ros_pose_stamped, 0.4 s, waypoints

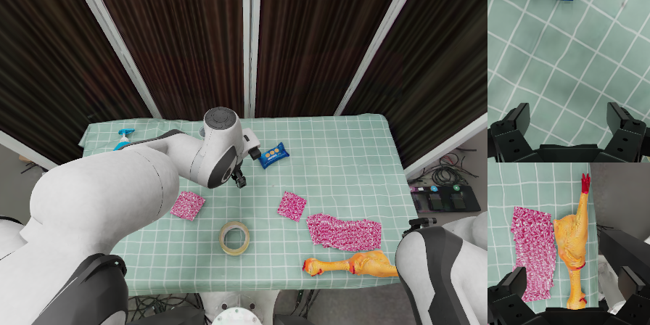R 288 -410 238, 0 0 -100, -100 -5 0, 85. L 527 38 93, 2 -3 -100, -83 -56 0, 72. Camera 198 -37 890, 42 5 -90, 8 -100 -2
right_pose: {position: {x: 0.2883, y: -0.4102, z: 0.2384}, orientation: {x: -0.724, y: 0.690, z: -0.002, w: 0.000}}
right_gripper: {position: 0.0849}
left_pose: {position: {x: 0.5268, y: 0.0377, z: 0.0930}, orientation: {x: 0.882, y: -0.471, z: 0.014, w: 0.009}}
left_gripper: {position: 0.0722}

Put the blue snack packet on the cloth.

right_pose: {position: {x: 0.2884, y: -0.4103, z: 0.2384}, orientation: {x: -0.724, y: 0.690, z: -0.001, w: 0.000}}
right_gripper: {position: 0.0850}
left_pose: {position: {x: 0.6107, y: -0.0556, z: 0.0741}, orientation: {x: 0.880, y: -0.475, z: -0.004, w: -0.001}}
left_gripper: {position: 0.0724}
